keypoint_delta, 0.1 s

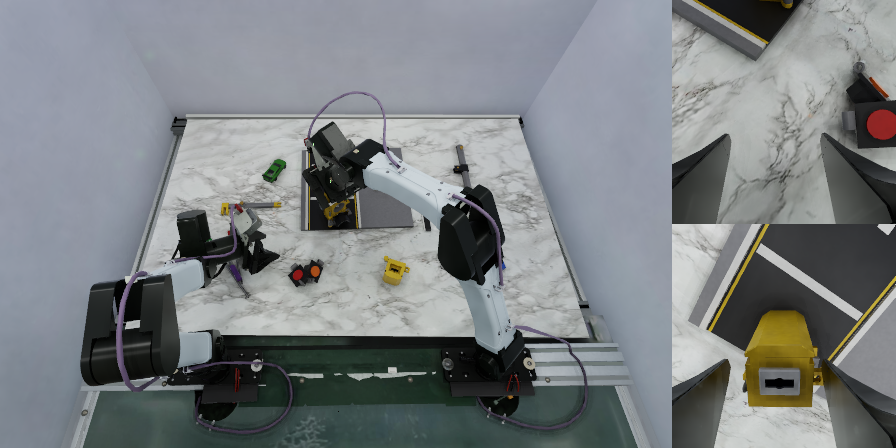R -5 748 498, -28 88 39, 81 0 58, 67. L -165 784 381, 79 37 50, 57 -10 -82, 66. Camera 840, 0 87 49, 100 0 0

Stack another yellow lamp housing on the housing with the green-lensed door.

R514453479509509487516506492 L489494448509494472512526478
